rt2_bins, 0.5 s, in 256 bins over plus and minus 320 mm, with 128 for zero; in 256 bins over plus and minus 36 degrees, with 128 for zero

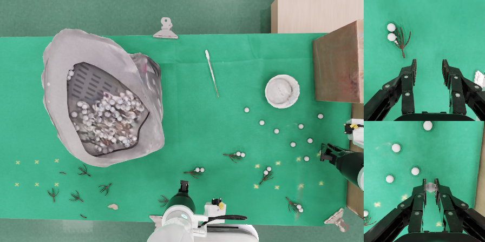R 476 -242 63, 9 -1 -100, -4 -100 0, 13. L 329 163 61, -8 0 -100, -99 8 7, 39. Camera 625 126 889, -10 6 -99, 2 -100 -6

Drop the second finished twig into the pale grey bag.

0 128 128 128 128 128 128 255 146 114 126 128 117 128 147
